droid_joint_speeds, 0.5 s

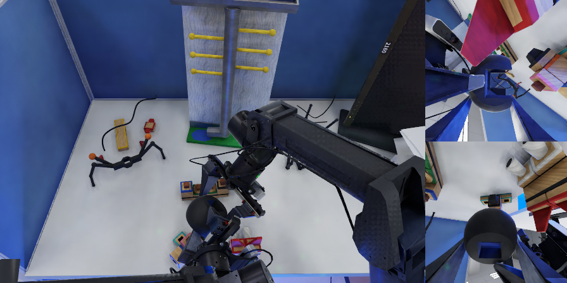R joints 27 118 102 -75 -41 85, 294 -14 132, -36 58 -73, -84 -53 0, 76. L joints -75 105 65 -27 -69 64, 261 6 140, 93 12 -36, -36 57 -74, 59. Camera -2 2 703, 65 -3 -76, -3 -100 1

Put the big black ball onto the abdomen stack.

[0.00, 0.00, 0.00, 0.00, 0.00, 0.00, 0.60, -0.19, 0.02, 0.27, -0.76, -0.05, -0.55, 0.08]
